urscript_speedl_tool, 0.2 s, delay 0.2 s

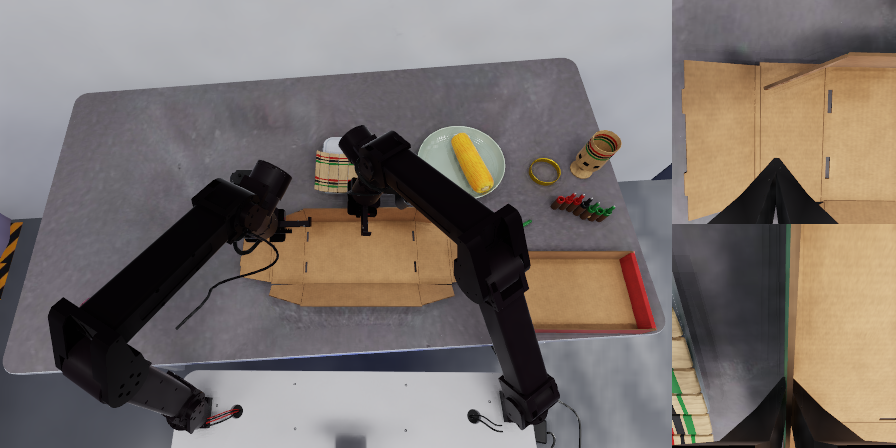R -6 821 395, -26 96 1, -2 0 -100, 2. L -168 754 323, 1 96 27, 100 0 -1, 0. Camera 878, -5 91 41, 100 5 0

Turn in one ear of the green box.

speedl(in_tool([0.002, -0.002, 0.000, 0.00, 0.00, 0.00]), a=5) # right
rq_move(255) # right
speedl(in_tool([0.130, 0.025, 0.083, -0.01, -0.17, 0.00]), a=5) # left
rq_move(255) # left
